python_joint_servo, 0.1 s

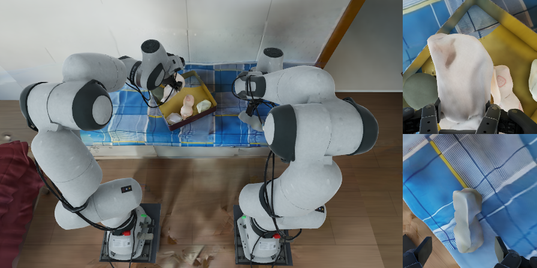R joints -10 1 10 -137 0 138 -54, 491 -279 284, -1 0 -100, 80 -60 -1, 86. L joints 20 18 -34 -123 14 152 0, 611 123 287, 23 -10 -97, -41 -91 0, 54. Camera -163 -43 1238, 48 1 -88, 2 -100 -1
right.servo_j([-0.171, 0.024, 0.177, -2.395, -0.004, 2.410, -0.940])
right.gripper.move(0.086)
left.servo_j([0.347, 0.315, -0.585, -2.150, 0.247, 2.647, 0.006])
left.gripper.move(0.054)

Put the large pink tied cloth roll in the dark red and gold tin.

right.servo_j([-0.168, 0.120, 0.172, -2.414, -0.039, 2.522, -0.897])
left.servo_j([0.279, 0.401, -0.508, -2.146, 0.344, 2.729, -0.071])
left.gripper.move(0.015)
